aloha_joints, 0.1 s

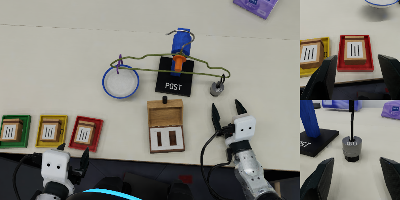R joints -29 -49 69 24 64 -39 -4, 367 -137 35, 89 44 -14, 44 -90 -1, 59. L joints 64 43 -11 -58 -25 3 32, 144 193 79, 87 10 -49, 11 -99 0, 53. Camera 82 -9 712, 34 10 -94, 27 -96 0
[1.110, 0.758, -0.196, -1.012, -0.442, 0.059, 0.562, 0.64, -0.514, -0.850, 1.210, 0.425, 1.112, -0.684, -0.072, 0.71]

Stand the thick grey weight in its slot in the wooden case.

[1.108, 0.761, -0.195, -1.012, -0.454, 0.063, 0.564, 0.64, -0.529, -0.803, 1.214, 0.470, 1.093, -0.690, -0.072, 0.71]
